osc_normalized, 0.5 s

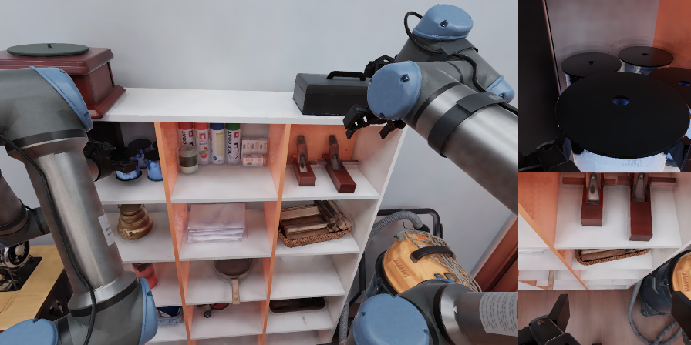R 372 -376 321, 50 -1 -87, 0 -100 2, 88. L 676 341 84, 89 -33 -31, -35 -94 0, 79. Camera -244 -13 593, 85 -13 -52, -11 -99 6

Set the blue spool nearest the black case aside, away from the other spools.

[0.000, 0.000, 0.000, 0.000, 0.000, 0.000, -1.00, -0.119, 0.027, 0.085, 0.000, 0.000, 0.000, 0.13]
